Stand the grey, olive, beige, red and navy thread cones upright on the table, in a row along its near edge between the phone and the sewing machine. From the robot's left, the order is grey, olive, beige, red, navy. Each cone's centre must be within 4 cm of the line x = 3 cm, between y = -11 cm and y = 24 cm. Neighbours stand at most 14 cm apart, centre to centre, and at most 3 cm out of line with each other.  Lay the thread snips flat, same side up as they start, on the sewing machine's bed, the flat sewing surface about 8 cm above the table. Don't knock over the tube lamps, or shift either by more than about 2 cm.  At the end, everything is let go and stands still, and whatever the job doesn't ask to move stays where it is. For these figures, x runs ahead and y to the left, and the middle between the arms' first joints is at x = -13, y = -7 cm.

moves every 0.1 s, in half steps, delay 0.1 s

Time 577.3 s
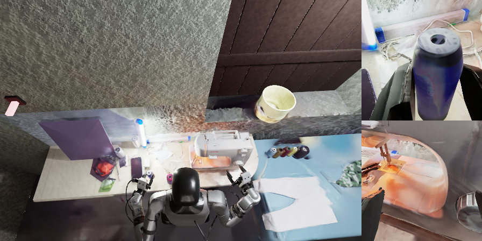C560 R579754319461524589592503539080e566762252 L458774314535521591593501464037e460749232

L507548480494502498490
L501542486494498496490
L499538486494496496490
L501536488494496496490
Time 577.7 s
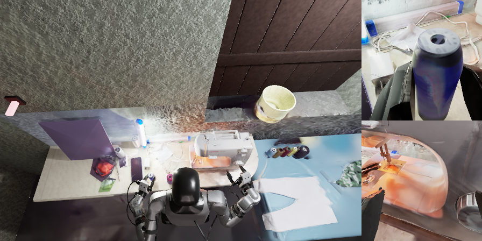C560 R579754319461524589592503539080e566762252 L459779313537521591593501462037e461751233

L501534488494496496490
L501526488494498496490
L501520488494498496490
L501514488494498496514
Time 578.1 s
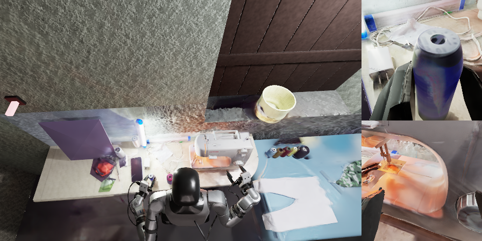C560 R579754319461524589592503539080e566762252 L459782313536522591593501462037e462753233

L501514490494498496512
L501512490494498496509
L501514488494498496500
L501512490494498496500
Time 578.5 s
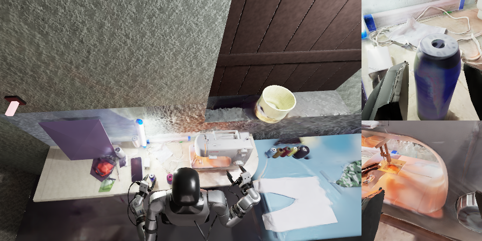C560 R579754319461524589592503539080e566762252 L459783312537522590593500462047e462753233

L502508494
L497486488
L493466482
L489436475
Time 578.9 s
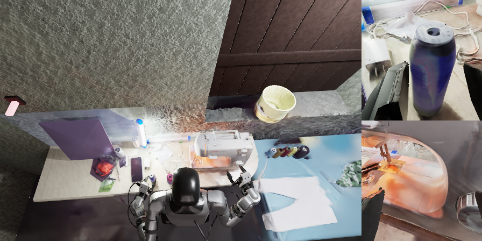C560 R579754319461524589592503539080e566762252 L459783310536525590593498463047e463751232

L486416473
L486414473
L487418477
L491448488
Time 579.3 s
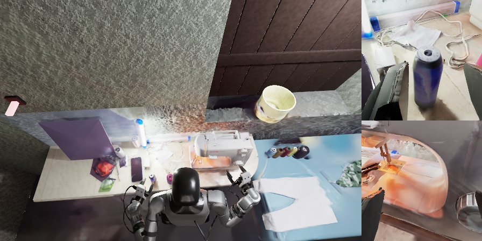C560 R579754319461524589592503539080e566762252 L456769303536525590593498463047e463740227

L496472498
L498488504
L498492502
L498494502
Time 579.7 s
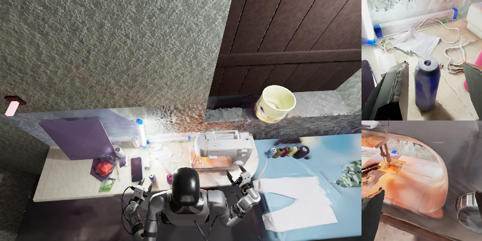C560 R579754319461524589592503539080e566762252 L456766303536524590593498463047e463737226

L498496500
hold
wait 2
L481500525500496500500
L463500548500492500500
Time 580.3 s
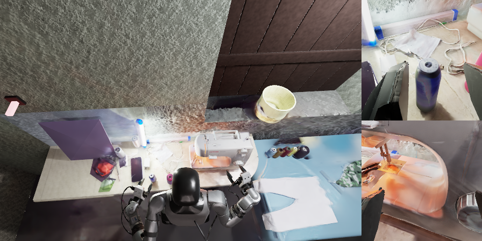C560 R579754319461524589592503539080e566762252 L455766304536523590593499463047e461738226

L464502542500492500500
L458506542498488500500
L453506553498488500500
L446504565498488500500
